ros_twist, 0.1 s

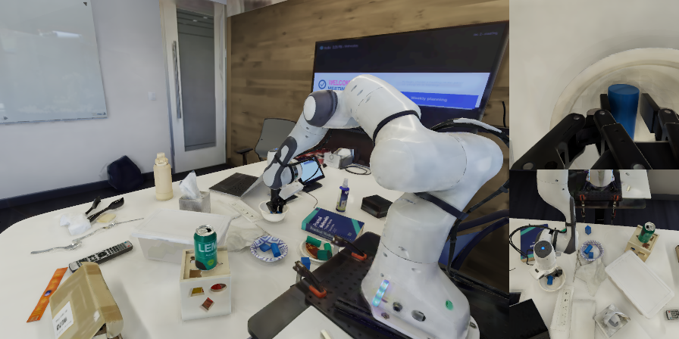R 623 -287 28, 0 -14 -99, -1 99 -14, 35. Camera -100 559 650, 69 -64 -34, -67 -74 4

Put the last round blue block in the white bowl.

twist: {linear: {x: -0.004, y: 0.018, z: 0.107}, angular: {x: 0.00, y: 0.02, z: -0.03}}
gripper: {position: 0.035}
